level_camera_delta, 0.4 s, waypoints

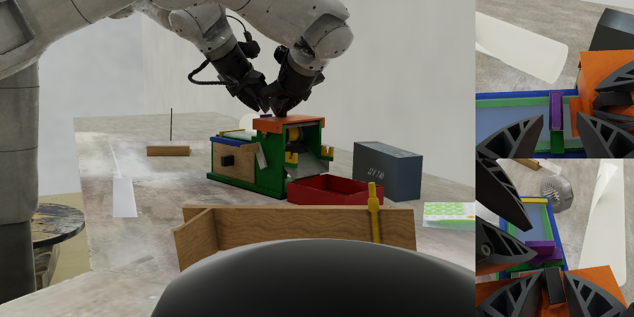R 100 114 1124, -23 65 72, 87 -19 45, 19. L 51 109 1153, 51 77 38, 60 -1 -80, 39. Camera 294, 0 19 98, 100 0 0

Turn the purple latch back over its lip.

R498504502500500500493 L513521512500499501487
